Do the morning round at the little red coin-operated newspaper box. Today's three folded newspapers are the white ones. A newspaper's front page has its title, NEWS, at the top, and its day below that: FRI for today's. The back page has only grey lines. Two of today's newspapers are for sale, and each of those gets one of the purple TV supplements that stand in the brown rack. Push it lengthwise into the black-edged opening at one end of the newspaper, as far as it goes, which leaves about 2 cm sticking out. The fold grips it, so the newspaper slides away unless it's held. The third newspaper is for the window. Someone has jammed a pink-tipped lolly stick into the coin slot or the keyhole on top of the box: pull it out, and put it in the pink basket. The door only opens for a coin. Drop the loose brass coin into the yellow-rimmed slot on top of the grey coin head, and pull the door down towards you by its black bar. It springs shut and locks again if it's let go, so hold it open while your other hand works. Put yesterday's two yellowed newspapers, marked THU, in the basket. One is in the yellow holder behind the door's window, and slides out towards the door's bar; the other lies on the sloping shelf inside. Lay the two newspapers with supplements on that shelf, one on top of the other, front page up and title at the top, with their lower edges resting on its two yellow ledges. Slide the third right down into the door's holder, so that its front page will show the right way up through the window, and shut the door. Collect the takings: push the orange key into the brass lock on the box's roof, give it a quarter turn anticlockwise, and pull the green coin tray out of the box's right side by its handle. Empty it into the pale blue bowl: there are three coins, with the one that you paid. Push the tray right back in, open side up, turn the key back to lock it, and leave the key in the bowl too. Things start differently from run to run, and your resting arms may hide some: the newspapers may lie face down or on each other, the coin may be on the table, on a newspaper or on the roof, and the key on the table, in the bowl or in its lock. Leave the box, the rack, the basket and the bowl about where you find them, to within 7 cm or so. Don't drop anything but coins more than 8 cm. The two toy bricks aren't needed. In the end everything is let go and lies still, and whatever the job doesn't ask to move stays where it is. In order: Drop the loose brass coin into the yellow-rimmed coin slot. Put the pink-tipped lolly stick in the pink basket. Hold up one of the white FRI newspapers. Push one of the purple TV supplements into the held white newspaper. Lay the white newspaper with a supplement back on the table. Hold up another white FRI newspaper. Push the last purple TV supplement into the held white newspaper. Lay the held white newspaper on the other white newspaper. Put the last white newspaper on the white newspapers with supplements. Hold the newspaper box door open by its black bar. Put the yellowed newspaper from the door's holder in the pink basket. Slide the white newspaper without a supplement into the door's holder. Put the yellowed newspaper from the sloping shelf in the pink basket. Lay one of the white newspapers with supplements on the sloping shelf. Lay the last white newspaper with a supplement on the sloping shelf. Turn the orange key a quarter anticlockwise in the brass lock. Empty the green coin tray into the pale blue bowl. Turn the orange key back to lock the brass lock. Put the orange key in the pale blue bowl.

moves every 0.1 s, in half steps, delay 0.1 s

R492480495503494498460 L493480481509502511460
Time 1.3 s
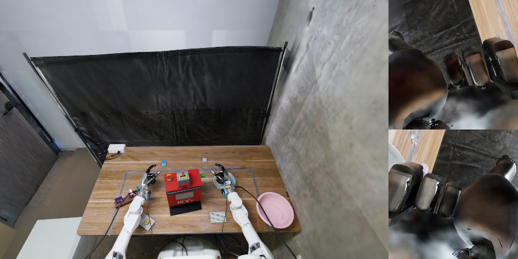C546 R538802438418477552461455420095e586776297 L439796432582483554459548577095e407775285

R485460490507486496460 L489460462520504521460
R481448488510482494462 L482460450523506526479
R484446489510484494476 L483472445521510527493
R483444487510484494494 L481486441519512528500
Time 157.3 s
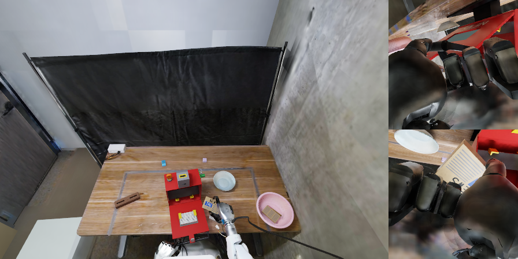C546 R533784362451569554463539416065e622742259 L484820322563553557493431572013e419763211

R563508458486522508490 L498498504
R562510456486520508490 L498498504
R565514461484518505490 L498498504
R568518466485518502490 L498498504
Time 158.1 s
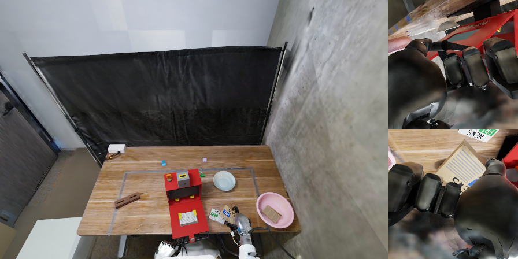C546 R558790349459576550440519423064e617731229 L484820322563553557493431572013e419763211

R576516494488514496490 L498498504
R575516501487512494490 L498498504
R575514504487510494490 L498498504
R576510510489508493490e493498488 L498498504
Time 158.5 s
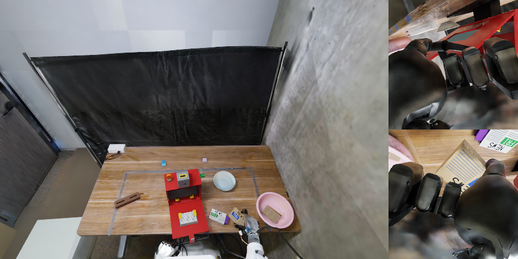C546 R574795347466583544433512427064e615728224 L484820322563553557493431572013e419763211

R578510514489508493490e497500495 L498498504
R577508519491508493490 L498498504
R576506522491506493490 L498498504
R577506524490504495490 L498498504
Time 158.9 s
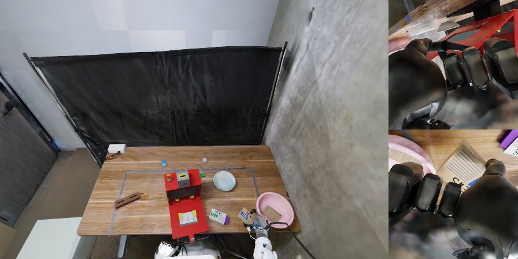C546 R586798348470587539430508429064e615728224 L484820322563553557493431572013e419763211

R576504526491504493490 L498498504
R577502531490504492490 L498498504
R572502531489504493490 L498498504
R573500533491502493490 L498498504
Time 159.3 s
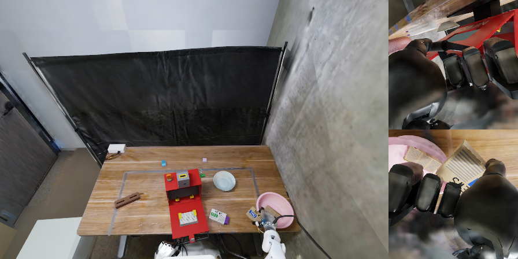C546 R601801352474591531429504430064e618727228 L484820322563553557493431572013e419763211

R573500533491502493490 L498498504
R575502532491502493490 L498498504
R572502534491502493490 L498498504
R572502534491502496490 L498498504
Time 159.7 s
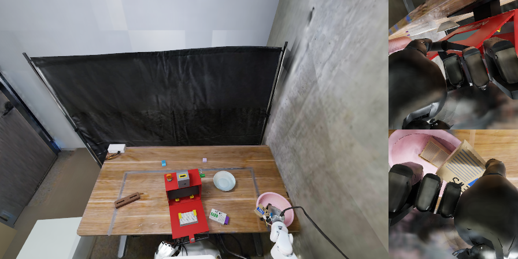C546 R615802358478594524428501430064e621726235 L484820322563553557493431572013e419763211

R571500537491500496490 L498498504
R572498538491502493490 L498498504
R567514534492502495490 L498498504
R559530532492500495490 L498498504
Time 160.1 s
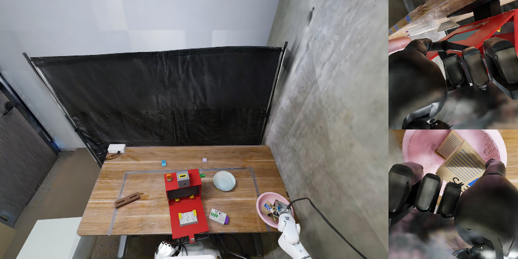C546 R628804364481597517428498431064e625724244 L484820322563553557493431572013e419763211

R555538525491500496490 L498498504
R532554514 L498498504
R515562505 L498498504
R501562497 L498498504
